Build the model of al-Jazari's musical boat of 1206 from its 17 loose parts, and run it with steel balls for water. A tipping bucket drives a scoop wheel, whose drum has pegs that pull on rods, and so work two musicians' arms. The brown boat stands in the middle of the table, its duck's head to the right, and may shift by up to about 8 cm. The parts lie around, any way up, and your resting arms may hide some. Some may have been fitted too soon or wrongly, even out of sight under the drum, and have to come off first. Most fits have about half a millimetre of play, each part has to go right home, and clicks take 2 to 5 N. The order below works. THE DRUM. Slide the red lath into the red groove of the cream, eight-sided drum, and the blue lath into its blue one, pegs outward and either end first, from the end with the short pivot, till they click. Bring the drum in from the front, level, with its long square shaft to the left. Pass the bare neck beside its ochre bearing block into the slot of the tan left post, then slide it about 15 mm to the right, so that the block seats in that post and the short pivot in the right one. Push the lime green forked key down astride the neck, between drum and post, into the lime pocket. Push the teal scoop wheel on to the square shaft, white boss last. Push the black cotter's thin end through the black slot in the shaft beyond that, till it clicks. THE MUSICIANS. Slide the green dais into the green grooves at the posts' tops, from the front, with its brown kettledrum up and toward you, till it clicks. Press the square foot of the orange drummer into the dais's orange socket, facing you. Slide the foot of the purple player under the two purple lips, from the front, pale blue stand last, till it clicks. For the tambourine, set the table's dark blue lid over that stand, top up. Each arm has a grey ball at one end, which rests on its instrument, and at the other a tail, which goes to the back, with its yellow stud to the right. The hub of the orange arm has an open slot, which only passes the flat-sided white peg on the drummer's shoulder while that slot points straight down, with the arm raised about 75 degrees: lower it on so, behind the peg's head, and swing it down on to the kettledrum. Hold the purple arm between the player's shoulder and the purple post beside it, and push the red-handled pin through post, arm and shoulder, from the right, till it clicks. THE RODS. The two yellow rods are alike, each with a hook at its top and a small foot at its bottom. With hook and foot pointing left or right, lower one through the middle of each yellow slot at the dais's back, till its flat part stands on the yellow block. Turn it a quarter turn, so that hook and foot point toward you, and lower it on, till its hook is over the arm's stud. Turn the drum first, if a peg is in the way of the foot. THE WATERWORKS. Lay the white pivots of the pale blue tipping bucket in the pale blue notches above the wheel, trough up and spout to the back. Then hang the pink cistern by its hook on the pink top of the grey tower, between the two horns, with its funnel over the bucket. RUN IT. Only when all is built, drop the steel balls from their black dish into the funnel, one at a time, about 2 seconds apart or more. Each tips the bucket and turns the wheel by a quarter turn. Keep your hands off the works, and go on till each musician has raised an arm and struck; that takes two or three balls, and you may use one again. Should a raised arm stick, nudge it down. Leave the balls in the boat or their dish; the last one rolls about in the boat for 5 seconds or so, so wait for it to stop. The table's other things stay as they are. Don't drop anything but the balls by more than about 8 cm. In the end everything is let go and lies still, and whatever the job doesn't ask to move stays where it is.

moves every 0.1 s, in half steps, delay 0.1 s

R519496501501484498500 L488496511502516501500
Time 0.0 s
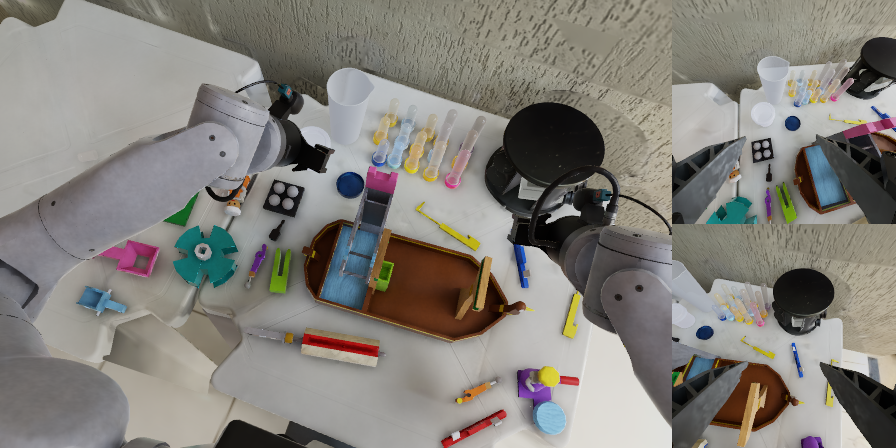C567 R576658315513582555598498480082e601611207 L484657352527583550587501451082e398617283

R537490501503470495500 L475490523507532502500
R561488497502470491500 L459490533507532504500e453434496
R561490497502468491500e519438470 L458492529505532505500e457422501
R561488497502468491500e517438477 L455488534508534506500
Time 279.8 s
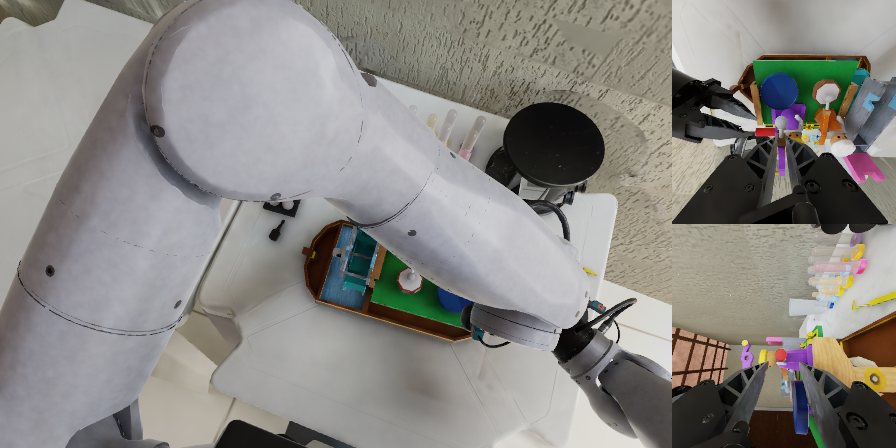C567 R559672304433500574501600500034e602607214 L546659303511592538405499530008e483549292

R484496517
R484494517
R488496511
R490496509
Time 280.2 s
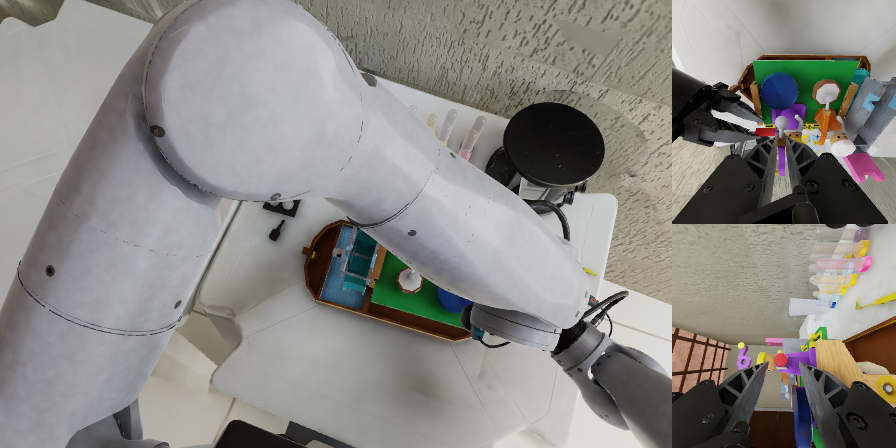C567 R557672306433500574501600500034e602607215 L546659303511592538405499530008e483549292

R490496509
R490496511
R487496512
R487496512
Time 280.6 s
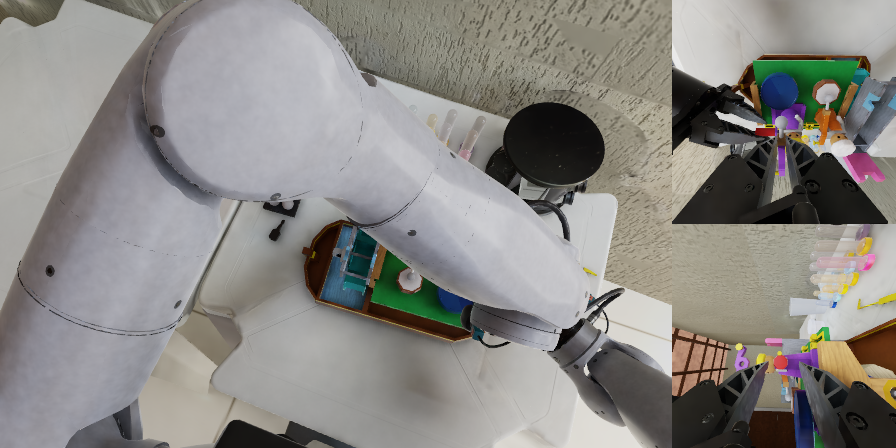C567 R555672308433500574501600500034e602608216 L546659303511592538405499530008e483549292

R490496509
R493496506501500502466
R497496503501500502466
R497496503501500502480
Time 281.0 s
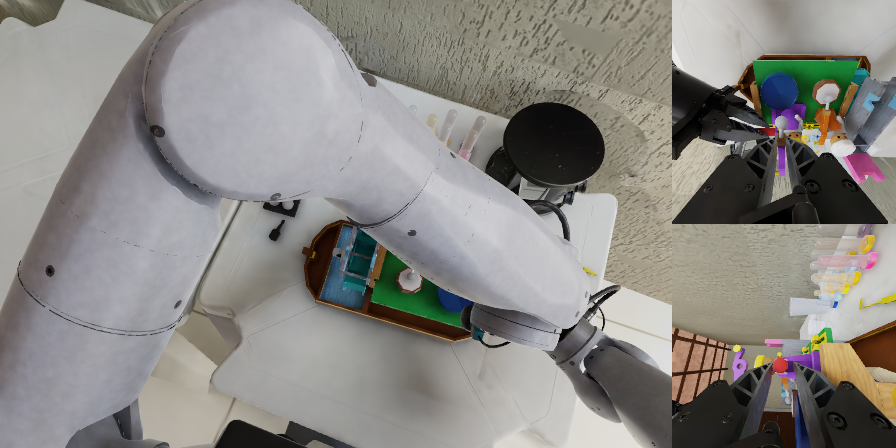C567 R554671309433500574500600501017e601608217 L546659303511592538405499530008e483549292

R496500501500498500488
R496500501500498500488
R496500501500500500488
R496500501
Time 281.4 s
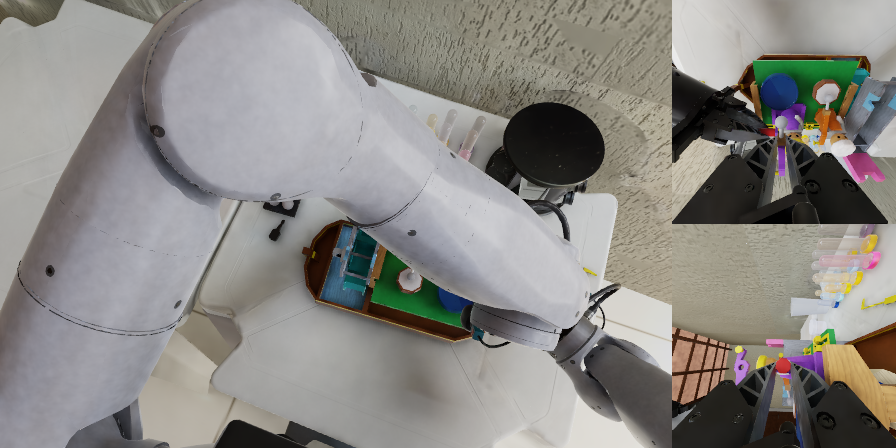C567 R554671309433499574500600501013e601608217 L546659303511592538405499530008e483549292

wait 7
R500500500
R504500501
R506500498
R508500498
R510502497
R512500497
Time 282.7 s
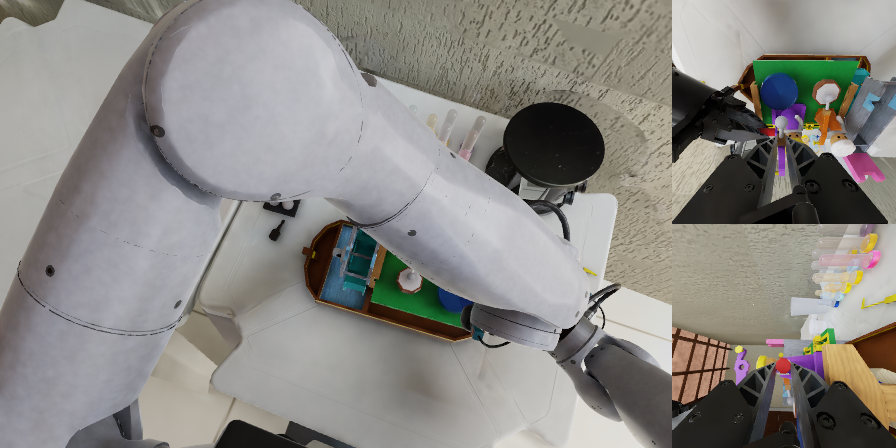C567 R555671309433499574500600501013e601608217 L546659303511592538405499530008e483549292

R514500498
R515500496
R517500495
R519500495
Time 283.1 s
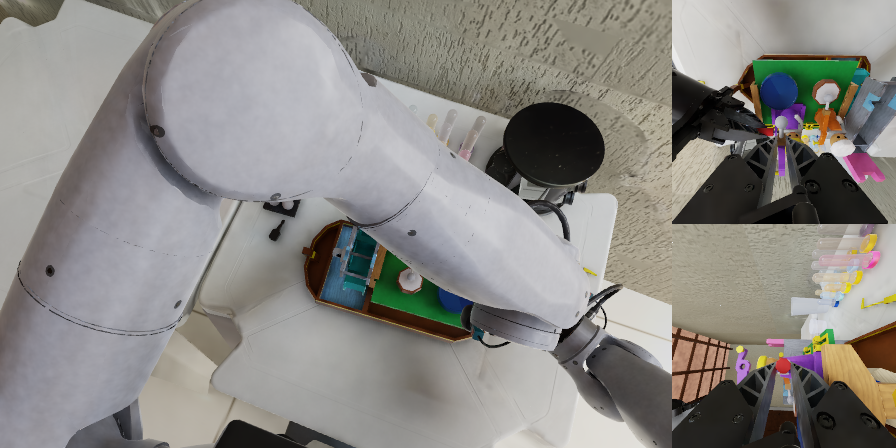C567 R555671309432499574499600501013e601608217 L546659303511592538405499530008e483549292

R514500498
R508500500
R506500500
R506500500
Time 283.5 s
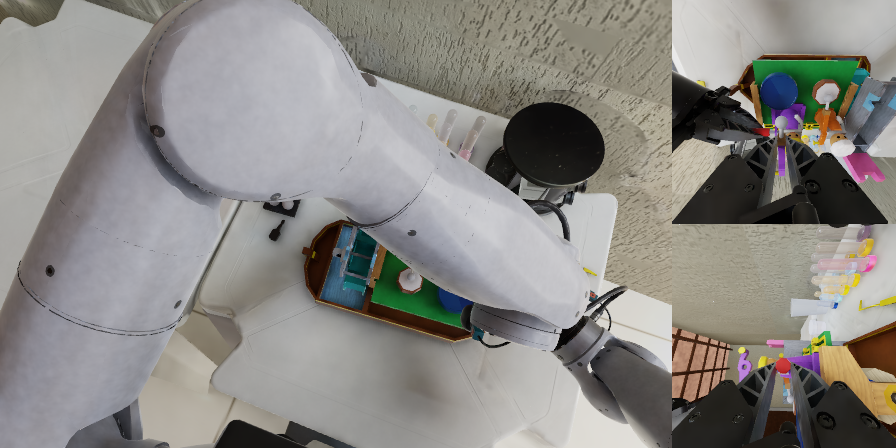C567 R557671308433499574499600501013e602608216 L546659303511592538405499530008e483549292

R506500498
R506500498
R504500499
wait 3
R506500498 L502504501
R510500497 L502508501
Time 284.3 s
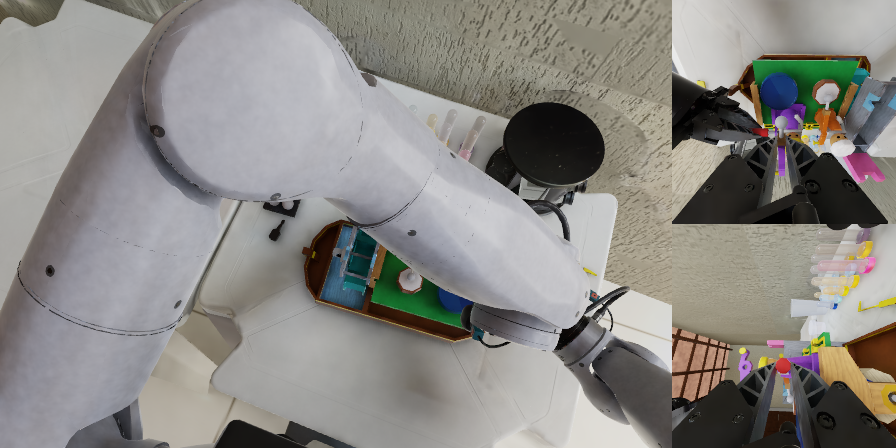C567 R557671308433499574500600501013e602608216 L546659303511592538405499530008e483549292

R508500498 L502508501
R508500498 L502508501
R510500497 L502510501e499518511
R508500498 L502508501e497520513
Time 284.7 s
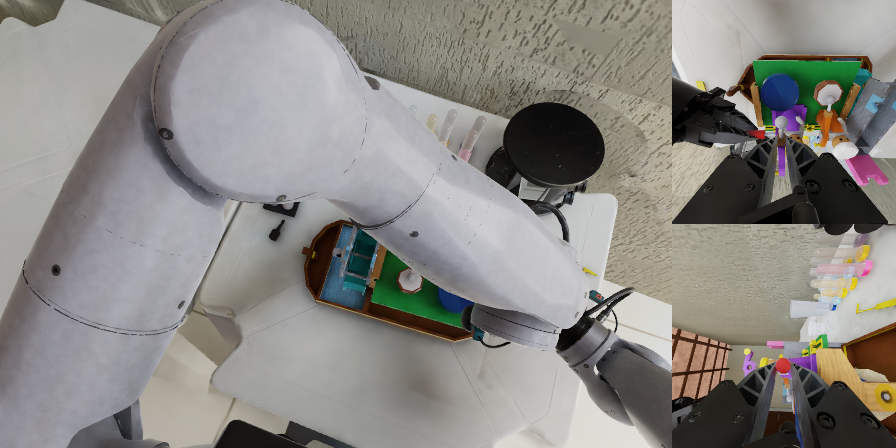C567 R559671308433499574500600501013e602608216 L547661303511592538405499530008e483550293

R508500498 L501510498
R508500498 L502510499
R508500498 L500510500
R507500496 L501510502
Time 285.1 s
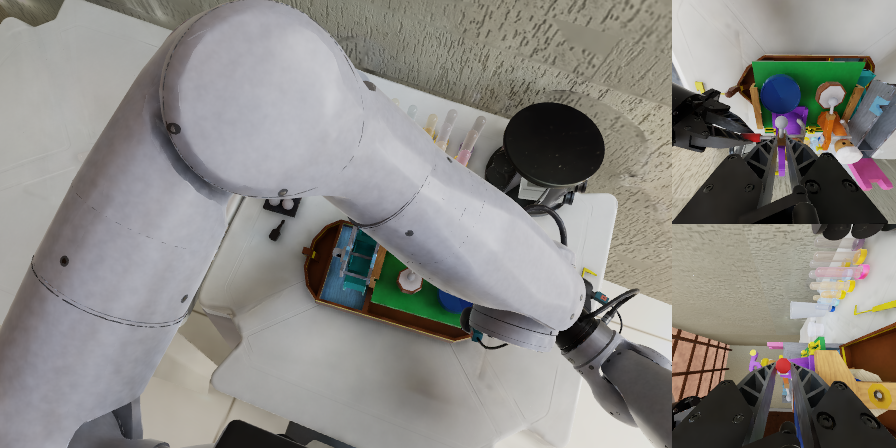C567 R561671307433500574500600501013e602608216 L547663303511592538405499530008e483553294

R505498497 L501510502
R505500497 L501510502e499518511
R503498497 L501510502e497520513
R505500497 L501512498
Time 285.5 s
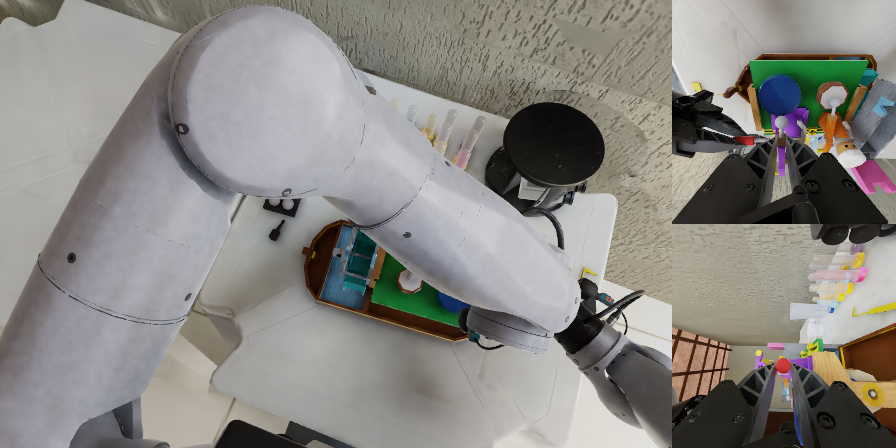C567 R563671307433500574500600501013e602607216 L547665303511592539405499530008e483555295

R505500497 L502510499
L500506500
R496498499
R496498499
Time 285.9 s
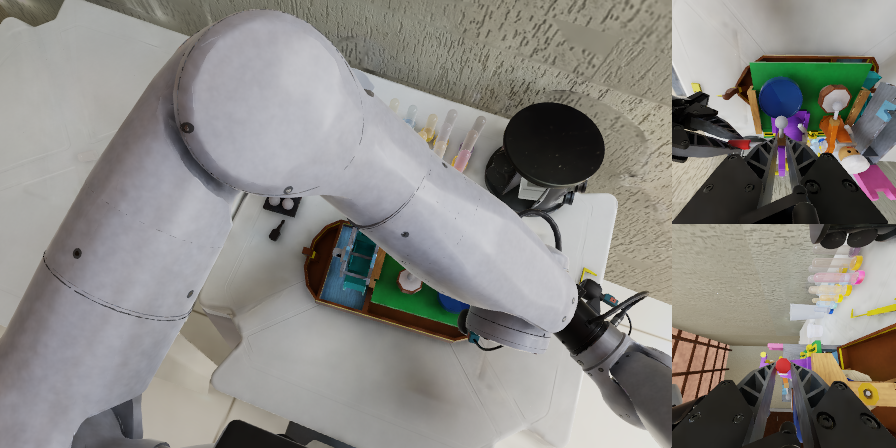C567 R564671306433500574500600501013e602607216 L547666303511592538405499530008e483557296

R496498499
R496500499
R496500499
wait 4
L500504500
L500508500
L500506500
L501506502
L501508502
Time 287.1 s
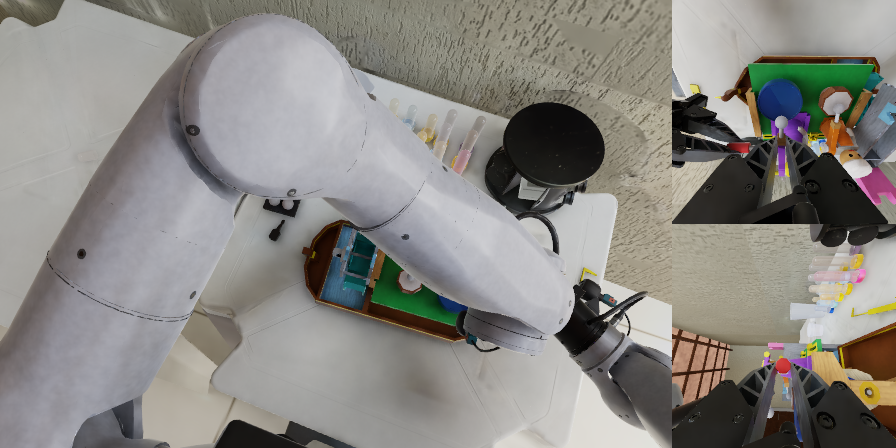C567 R564671306433500574500600501013e602607216 L547667303511592538405499530008e484558296

L501508502e496516509
Le494514510
hold
hold
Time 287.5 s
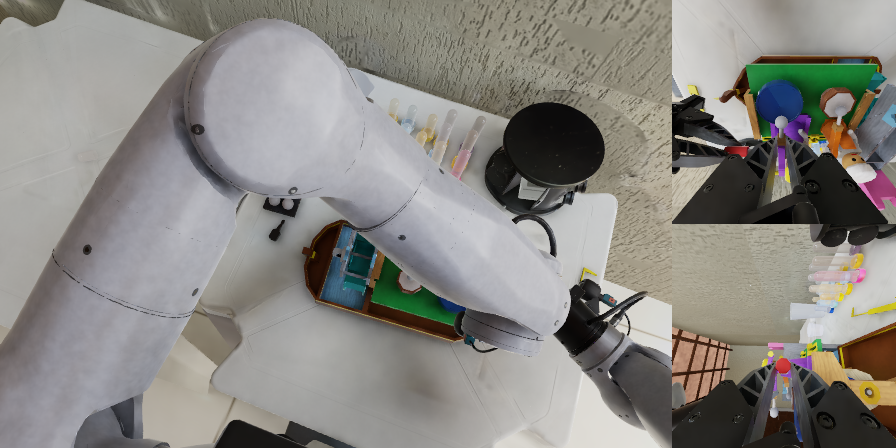C567 R564671306433499574500600501013e602607216 L547669303511592538405499531008e483560297

L501496502
L501496502
L500500500
L500506500
L500508500
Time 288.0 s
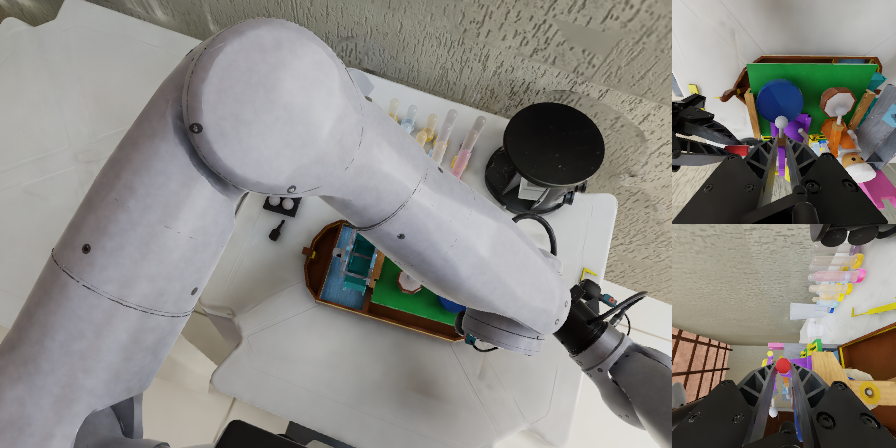C567 R564671306433499574500600501013e602607216 L547669303511592538405499530008e483560297

L500510500
L500510500
L500508500
L500510500e498518509
